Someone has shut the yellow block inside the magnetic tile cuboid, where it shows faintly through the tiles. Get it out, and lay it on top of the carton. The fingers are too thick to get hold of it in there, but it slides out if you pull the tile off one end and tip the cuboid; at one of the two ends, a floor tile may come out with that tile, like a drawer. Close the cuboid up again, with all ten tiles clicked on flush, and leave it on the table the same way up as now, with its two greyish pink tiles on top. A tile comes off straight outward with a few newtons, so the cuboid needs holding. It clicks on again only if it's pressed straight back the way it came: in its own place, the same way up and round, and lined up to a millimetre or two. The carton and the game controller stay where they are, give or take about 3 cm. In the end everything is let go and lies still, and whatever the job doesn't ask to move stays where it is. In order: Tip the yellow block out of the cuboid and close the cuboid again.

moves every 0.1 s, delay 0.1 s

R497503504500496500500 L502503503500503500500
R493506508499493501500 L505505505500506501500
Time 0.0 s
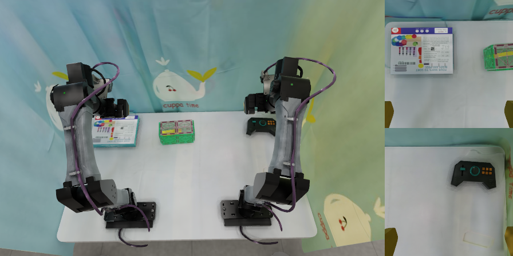C558 R558658370498589546600501504093 L422656367501587549600499499093

R484514517498483502500 L512513512500514502500
R474522526498475504500 L519519519501522503500
R458531536499462507500 L529528526502533504500
R448536541501454509500 L535532531504540505500
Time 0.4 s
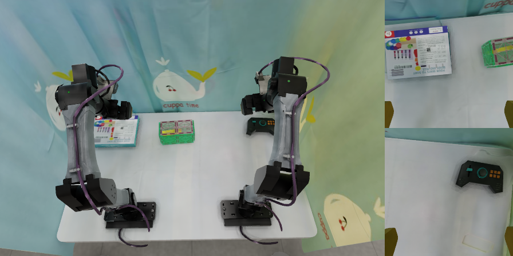C558 R555663374491591541598502517093 L425661369505588546599501488093

R439538542505448512500 L542536532506546505500
R434539539508446514500 L545536531508549505500
R430537532511445516500 L548537527510550504500
R428535528513445518500 L549537523512551504500
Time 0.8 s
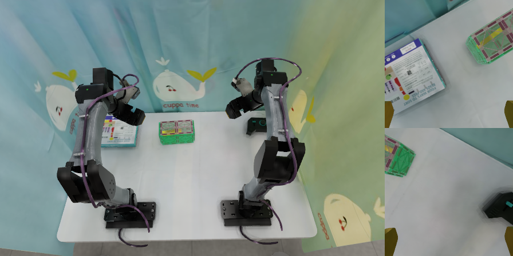C558 R538678384465590527579513560093 L436674376520589541585505448093

R428534520516447521500 L551538517514551502500
R428534514517449523500 L551538513515551501500
R432532506517453525500 L549536508514548500500
R434529503518456526500 L548535506514546499500
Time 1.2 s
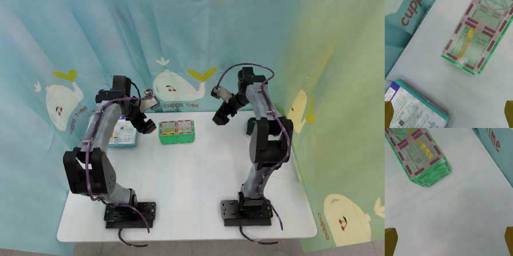C558 R518693389441580510538517591093 L449688380534588534551512415093

R443526499517464525500 L541532504512539498500
R451523496515470523500 L535530503509533497500
R464519496512479519500 L525526504504523497500
R473516497509485515500 L519523505501516497500
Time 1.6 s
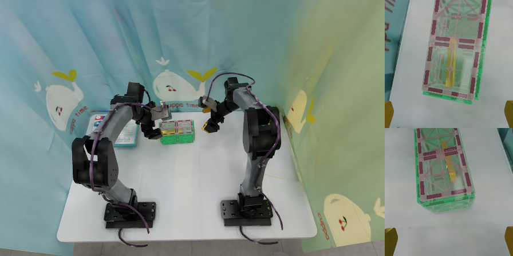C558 R503704388426567495502509600093 L460699381544586526518520404093

R481514497505491512500 L513520504498510497500
R485511497502494509500 L511517503496507497500
R487508496500496508500 L509512501496505497500
R488505495499497507500 L509507500497504497500
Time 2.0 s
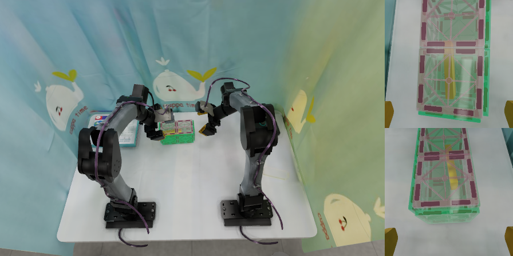C558 R500709389423563494494502600093 L462706383546586520510518402093

R489503494498498506500 L508501501499504497500
R490501494497498506500 L508498501500503497500
R491500494497498506500 L508498501500503497500
R491499494496498506500 L508497500500503497500
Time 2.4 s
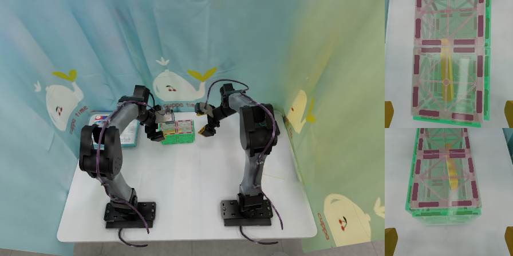C558 R499710389422563494493500600093 L462708383546587519509516402093

R491499493496498506500 L508497500500503497500
R492499493496498506500 L507498500500503497500
R492499493496498506500 L507498500500503497500
R491499493496498506500 L507498500499503497500
R492499493496498506500 L507498499499503497500
R492499493496498506500 L506498499499503497500
R492499493495498506500 L507498499499503497500
R492499493495498505500 L507498499499503497500
R492499493496498505500 L507498499499503497500
R492499494496498505500 L507498500499503497500
R492499494496498506500 L506498500499503497500
R492499494496498505500 L506497500499502497500
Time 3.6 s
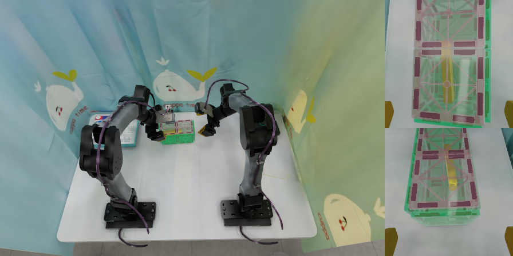C558 R499710389422562495493500600093 L462708383546587519508517402093

R492499494496498505500 L505496500500502497500
R492499494496498505500 L505496500500502497500
R492499494496498506500 L505496500
R492499494496498505500 L505496500
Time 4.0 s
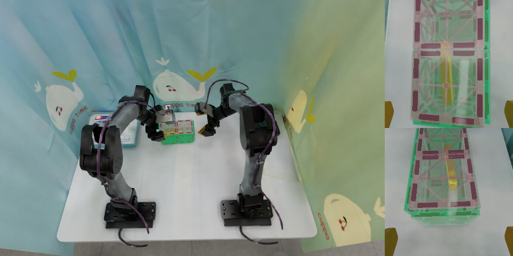C558 R499710389422562494493500600093 L463708383547586518508516402093

R493499494497498505500 L504496500
R493498495497498504500 L504497500
R494498495497499504500 L504497500
R494498495497499504500 L503497500
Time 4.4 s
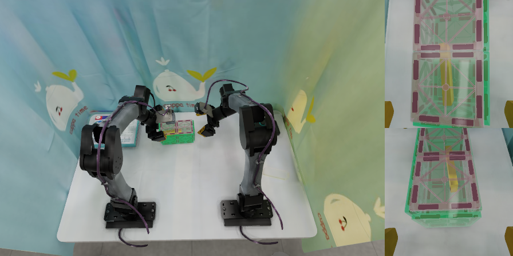C558 R498710389421561494493501600093 L463708383548586518508516402093

R494498495497499504500 L503497500
R494500495497498503500 L504499502
R493501495497498503500 L505501503499501500500
R493504495497498501500 L506505504
R493506495496498500500 L506509505497501500500
R493511495497498500500 L504511505496501500500
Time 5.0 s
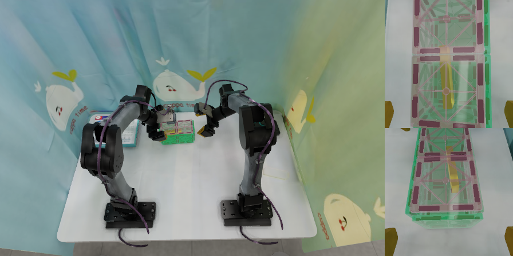C558 R498711388421561493492501600093 L464709383548586517507515401093

R494515496497498500500 L503511506496500500500
R495518497 L503510505497500500500
R495521496 L503509504497500500500
R495523496 L504511503496500501500
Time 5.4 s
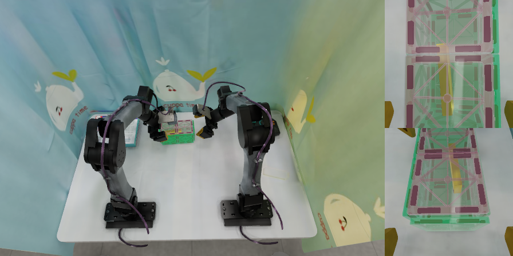C558 R496714388422561491491502600093 L464713384547587513506511401093

R494523497 L504513503496501501500
R494523497 L504516501495501501500
R495523497 L503518500494500501500
R495520497 L502518500494500501500
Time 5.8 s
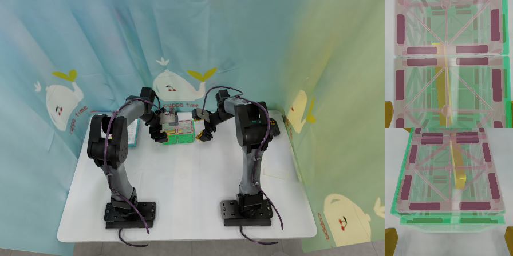C558 R495720387422561490490502599093 L465718385547588509505507400093

R496517498 L502517499494500501500
R497512498 L502511499496500501500
R497508497497501500500 L502505500
R498506496497501500500 L502501500
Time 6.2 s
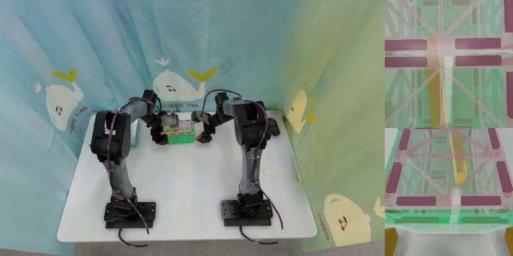C558 R495723387422561491489501599093 L466723384546589504505502400093

R498506495496501500500
R498505495496501500500
R498504496496501500500
R498504495496500500500
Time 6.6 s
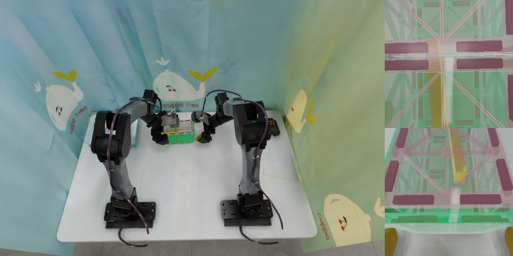C558 R495724388421561491490501599093 L466723384546589504505502400093

R498504495496500500500
R498504495496500500500
R498504496497500500500
R498504496497500500500
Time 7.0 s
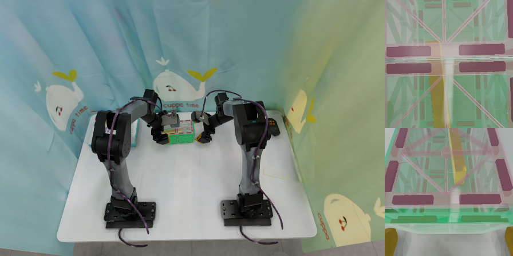C558 R495724388421561491490501600093 L466722385546589504504502400093

R498504496497500500500
R498504495496500500500
R498504495496500500500
R498504495496500500500
R498503496497500500500
R498503497
R498503497
R499503497
R499503497
R499503497
R499503497
R499503497
R499503497
R499502497
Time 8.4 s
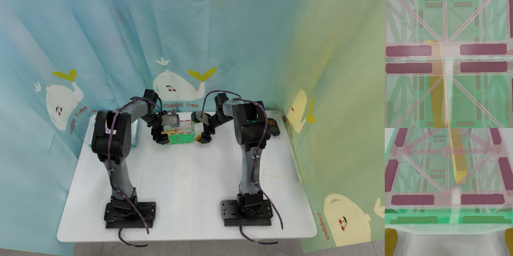C558 R494725387422561491490502599093 L466723385546589504505502400093

R499501498
R499500498
R499500498
R499500498498500500495 L500500500500500500495
R498500498499500500495 L500500500500500500495
R498500498499500500490 L500500500500500500490
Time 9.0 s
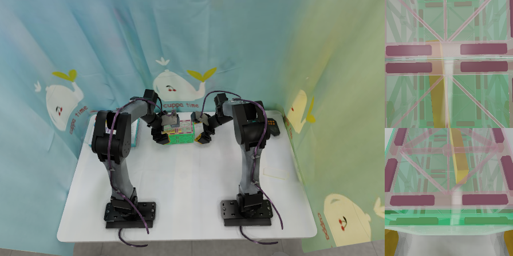C558 R494725387422561490490503599091 L466723385546589504505502400090

R499500498499500500490 L500500500500500500490
R500500499499501500490 L500500501500500500490
R500500498498500500490 L500500501500500500495
R500500496498500500490 L500500501500500500495
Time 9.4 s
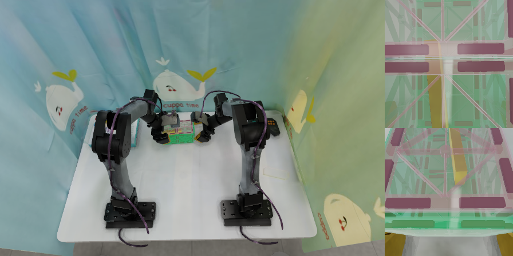C558 R494725388422562491490502599078 L466723384546589504505502400086

R500500496498500500490 L500500501500500500495
R500499497498500500490 L500500500500500499505
R500499497498500500495
R500499497498500500495
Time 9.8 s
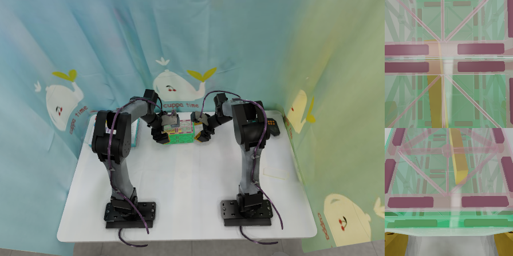C558 R494725387422562491490502599074 L466723385546589504505501400086

R501499497498500500495
R503499497499500500505
R508499498 L498500500
R512500499 L495500500
R516499499500500500500 L490500500
R519499499 L485500499
R520498499 L480497499
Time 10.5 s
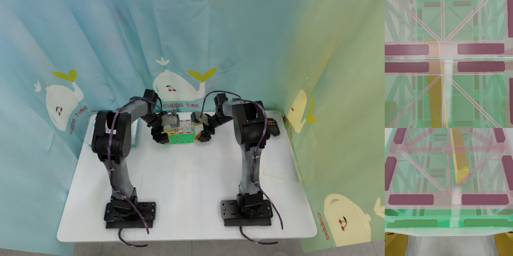C558 R494725387422561490490502599074 L466723384547588503504502400086

R520498501501500500500 L474494499
R520498502 L469487499
R519497502 L468478499
R512496501 L480474497
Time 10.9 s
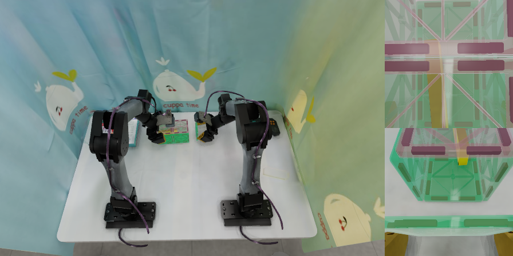C558 R498725387421561491490501599074 L459722385546588503506501400086

R507495500 L489472496501503500500
R506495501 L496475496502503498500
R506495502 L499478496503502498500
R506495503 L500480497503502498500
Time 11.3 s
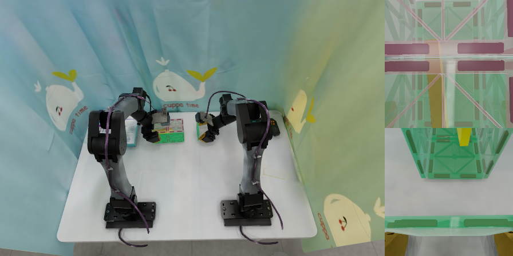C558 R499725387421561490489502599074 L455720384544590501506499400086

R506495503 L500480498503501497500
R506495503 L501480498504501497500
R506495503 L501480499504501497500
R506495503 L501480499504501497500
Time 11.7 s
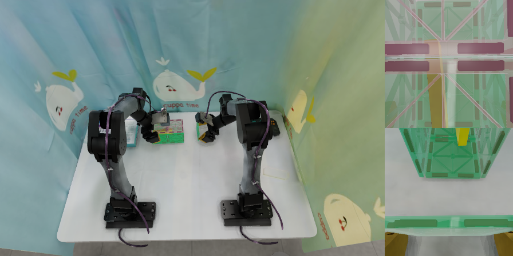C558 R499725387421561490489502599074 L455720384544590501505498400086

R505495503 L501480499504501497500
R504496502 L501480499504501497500
R501498501 L501480499504501497500
R500498500 L501480499504501497500
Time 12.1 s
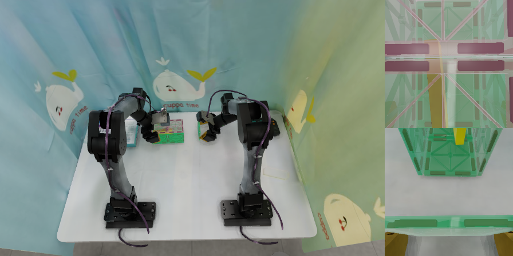C558 R500724387421561491489501599074 L455720384544590500505498400086

L501481500504501497500
L502484501503500497500
R500498501 L503490501502500497500
R500498501 L504495501
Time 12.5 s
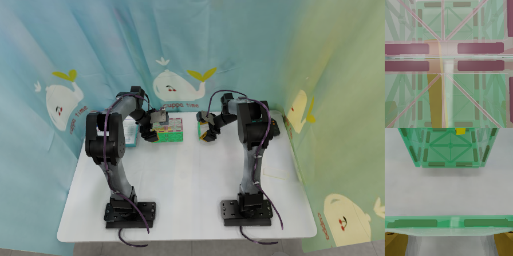C558 R500724387421561491489502599074 L454717384544590503505501400086

R500498501 L503496501
L503496501
L504496501
L504496501
L504496501
L504496501
L504496501
L503496501
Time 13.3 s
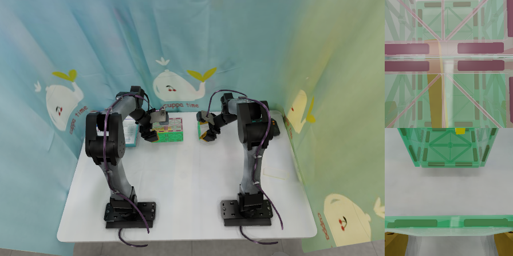C558 R500724387421561491489502599074 L455716384545589503505501400086

L503497501
L502497501
L501497501
L501498501
